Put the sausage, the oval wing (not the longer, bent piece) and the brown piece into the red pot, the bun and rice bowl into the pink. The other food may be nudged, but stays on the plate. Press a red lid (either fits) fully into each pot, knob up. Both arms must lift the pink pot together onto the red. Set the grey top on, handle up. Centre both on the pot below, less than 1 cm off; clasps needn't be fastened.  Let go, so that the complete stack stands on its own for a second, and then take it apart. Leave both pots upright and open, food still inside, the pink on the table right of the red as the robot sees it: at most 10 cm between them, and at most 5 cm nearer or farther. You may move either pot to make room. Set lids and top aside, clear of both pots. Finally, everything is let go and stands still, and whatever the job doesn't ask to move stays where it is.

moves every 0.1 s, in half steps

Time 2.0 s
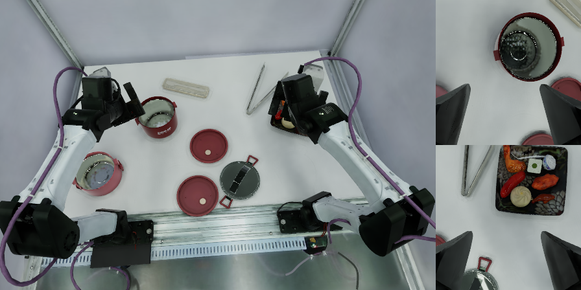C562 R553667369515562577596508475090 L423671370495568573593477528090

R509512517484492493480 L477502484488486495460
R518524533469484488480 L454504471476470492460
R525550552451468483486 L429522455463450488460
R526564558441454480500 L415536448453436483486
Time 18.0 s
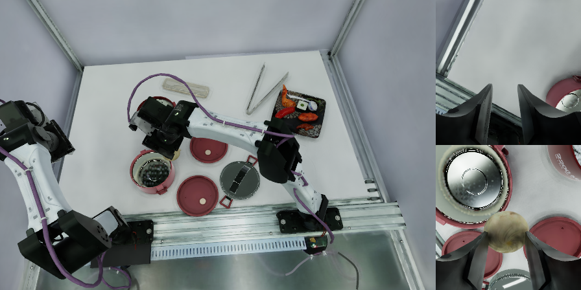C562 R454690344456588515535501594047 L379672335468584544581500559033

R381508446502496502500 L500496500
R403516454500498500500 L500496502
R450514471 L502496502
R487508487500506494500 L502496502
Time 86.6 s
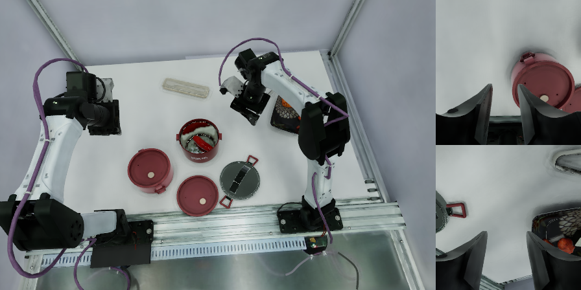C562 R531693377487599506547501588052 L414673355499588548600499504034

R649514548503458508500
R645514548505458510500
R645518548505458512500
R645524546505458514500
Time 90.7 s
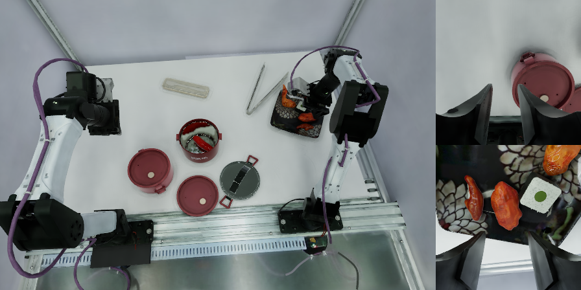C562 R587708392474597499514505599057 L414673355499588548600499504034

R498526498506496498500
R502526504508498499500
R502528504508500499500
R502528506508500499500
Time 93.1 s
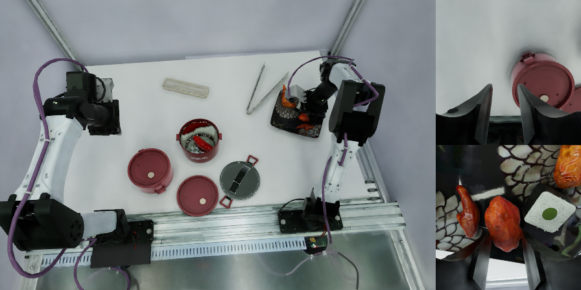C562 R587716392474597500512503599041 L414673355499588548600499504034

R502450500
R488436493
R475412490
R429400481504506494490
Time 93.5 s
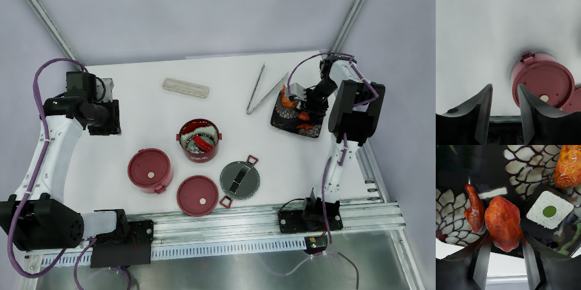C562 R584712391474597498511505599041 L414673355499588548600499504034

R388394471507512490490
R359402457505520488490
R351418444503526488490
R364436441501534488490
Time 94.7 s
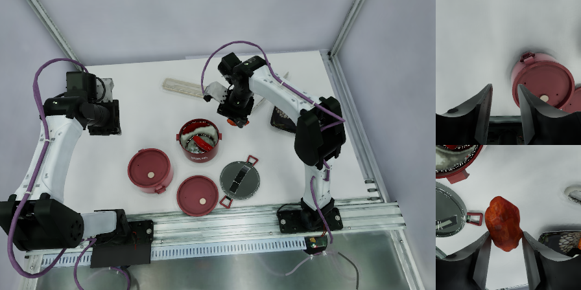C562 R511688370480598507534500594041 L414673355499588548600499504034

R362464471510552507490
R362480469506552506490
R360486469505552508490
R377492474505546508490
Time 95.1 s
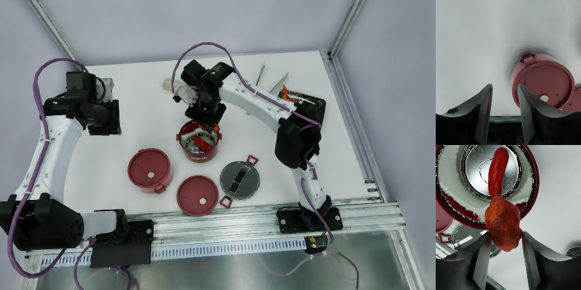C562 R487686362476597511548502588041 L414673355499588548600499504034

R395496483505540508490
R442496498506532504490
R477492511506526502490
R503488518508520501490
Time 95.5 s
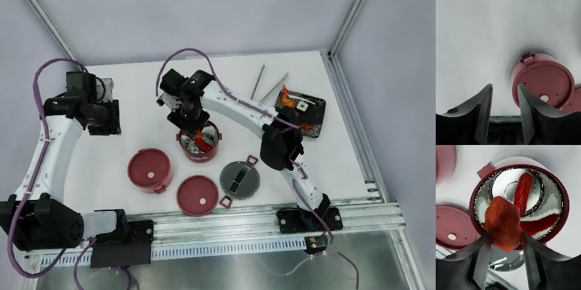C562 R476687358476596511556504583041 L414673355499588548600499504034

R507484520510514501490
R505484522510512503490
R505482522510512503490
R505482522510510503490
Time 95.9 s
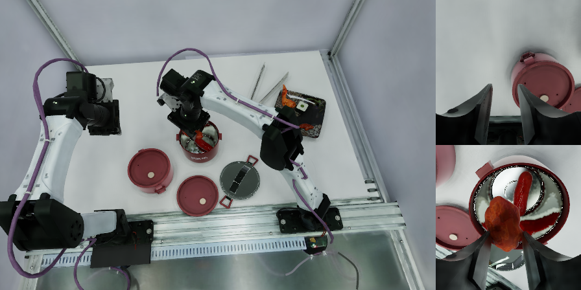C562 R476688358476596512557504582041 L414673355499588548600499504034

R503484522510510503490
R505482522510510503490
R503482520510510503490
R503482520510510503490
R503484520510508503490
R505482522510508503490
R505482522510508503490
R505482522510508503490
R503482520510508503490
R503484520510508503490
R503484520510508503490
R503484518510508503490
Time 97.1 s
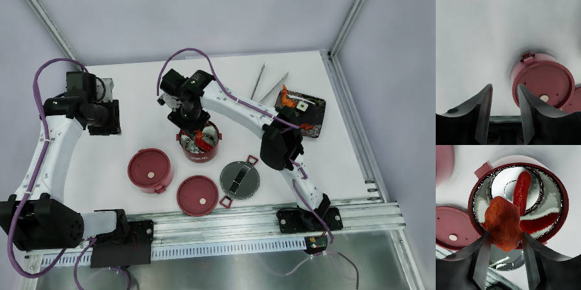C562 R476688358477596512558504581041 L414673355499588548600499504034

R501482518510508503490
R501484518510508503490
R501484518510506503490
R501484516508506503490
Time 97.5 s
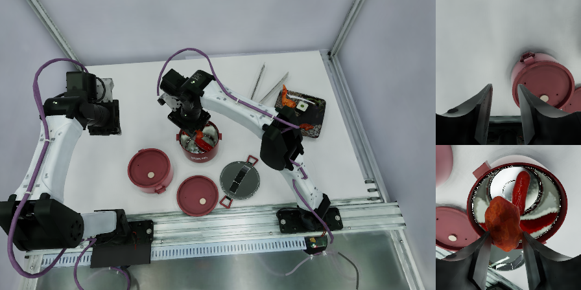C562 R476688359477597513558503581041 L414673355499588548600499504034

R501484516508506505490
R501484516508506505490
R503506520508506503490
R504530524508506503490
R504558524508506505490
R500574526510506505490
R492566528513506511490
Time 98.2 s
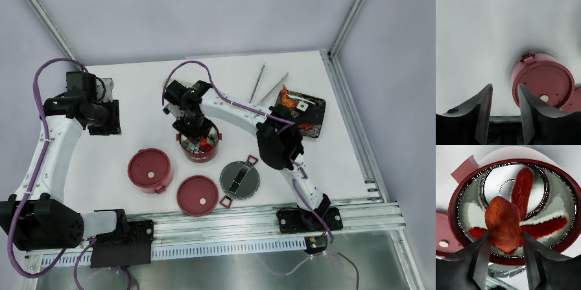C562 R479701357482598509559503581041 L414673355499588548600499504034

R484552533517506515490
R480534533517506515490
R480516533517506515490
R480506533517506515490
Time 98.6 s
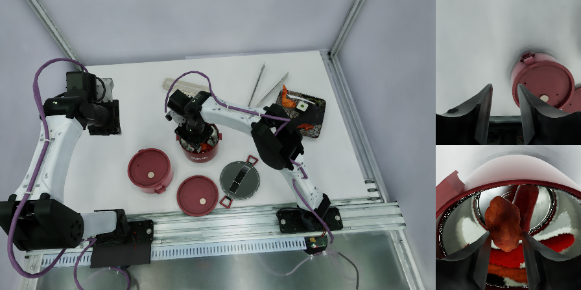C562 R478709358480597511559503581041 L414673355499588548600499504034

R486512529515506511490
R492504524511506509490
R492494524512506507490
R494494524512506507514
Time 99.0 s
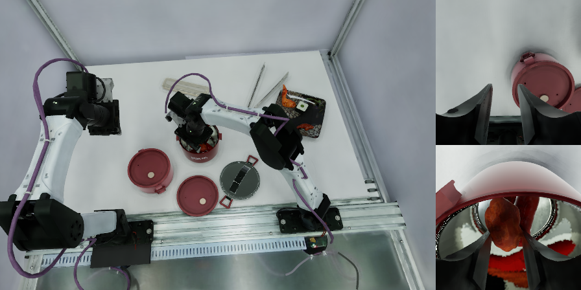C562 R477711359479597512559503581041 L414673355499588548600499504034

R495494522512506507510
R495494522512506507509
R497494522510506507500
R495494520510504507500
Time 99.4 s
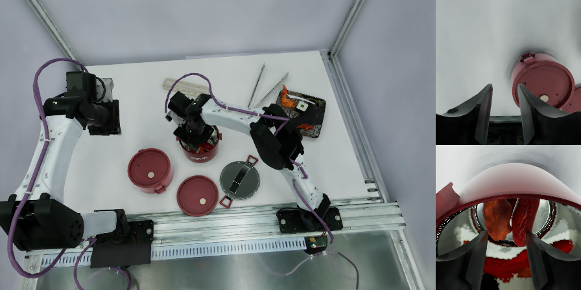C562 R477711359479597513559502581051 L414673355499588548600499504034

R495494518510504507500
R495464518510504507500
R495436518510504507500
R495402518508504507500
R495370518508504507500
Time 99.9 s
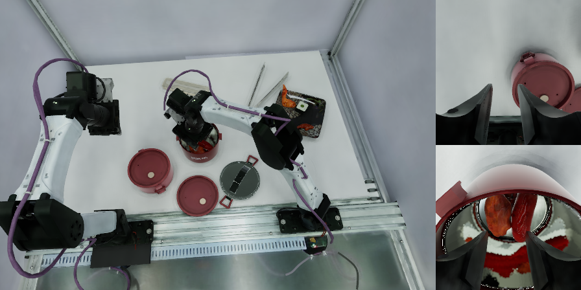C562 R477708360478597513559502581051 L414673355499588548600499504034

R499364514508506507500
R512374505504506502500
R522418499502506498500
R522450499500504496500
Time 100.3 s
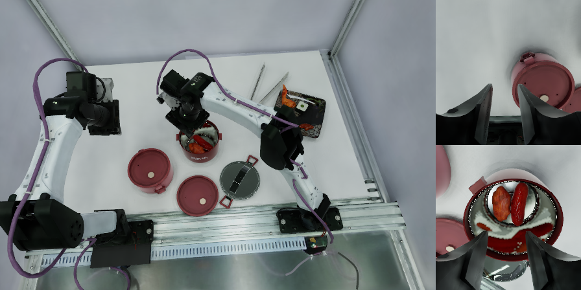C562 R474690362474595517559502581051 L414673355499588548600499504034

R554476505500502494500
R579474515500498494500
R620476530503488492500
R648468538506480494500
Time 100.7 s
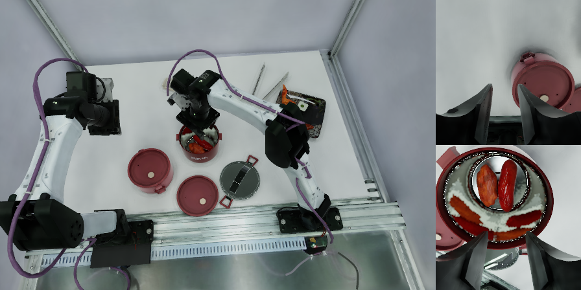C562 R487692363482598511558502581051 L414673355499588548600499504034

R660468540508470497500
R656474540508464499500
R648488542508460503500
R646502542506458502500
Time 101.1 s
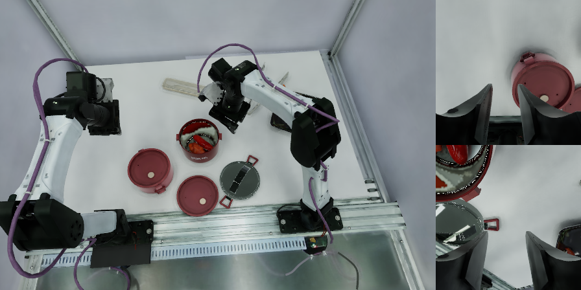C562 R513691367485599507549502587051 L414673355499588548600499504034

R646510540506458502500
R644508541508460505500
R642510539509460509500
R642510539509462509500
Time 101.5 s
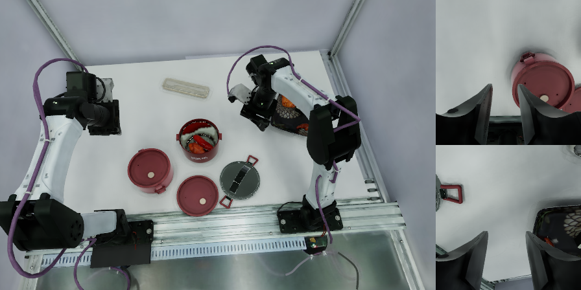C562 R535695372485599501539505592051 L414673355499588548600499504034

R644514539511464511500
R642518539511464511500
R642524535511466513500
R640528535513468513500
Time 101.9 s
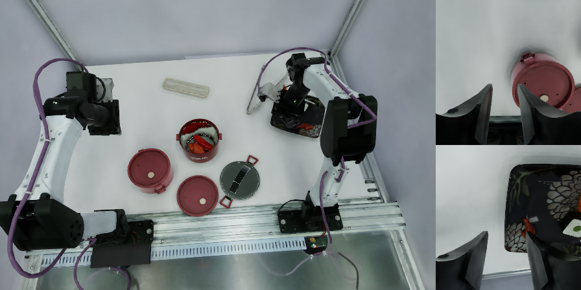C562 R563699378480598501528505596051 L414673355499588548600499504034

R620536530511474511500
R601546525507478509500
R553540515504482506500
R517526509504486506500
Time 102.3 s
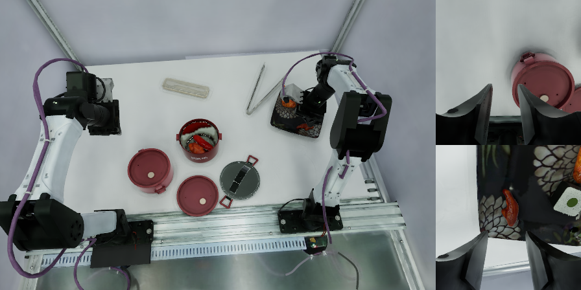C562 R579703381477597502523503597051 L414673355499588548600499504034

R498510506504490504500
R494506504504494504500
R496506502
R496506500
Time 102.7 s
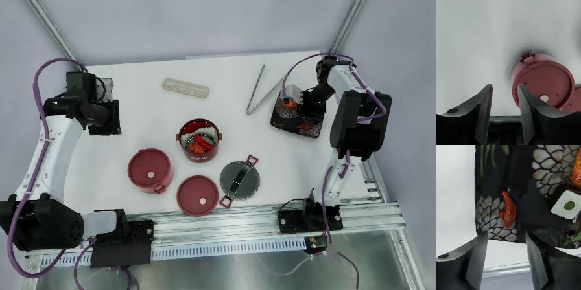C562 R579704382476597503520502598051 L414673355499588548600499504034

R496506500
R496506500
R496506498
R496506498
R496506498
R496506498
R496506498
R496504498
hold
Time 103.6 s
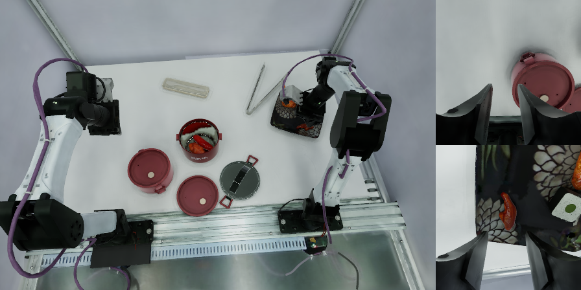C562 R579705382475597503519502598051 L414673355499588548600499504034

hold
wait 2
R500508498500496500500
R498514498500494500500
R498522500500492500500
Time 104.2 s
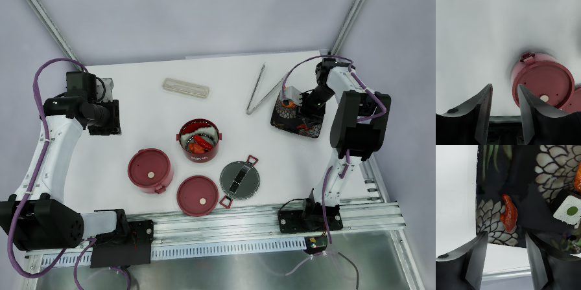C562 R579706381475597502517502598051 L414673355499588548600499504034

R498526502500492500500
R498532504
R498540502
R498544502
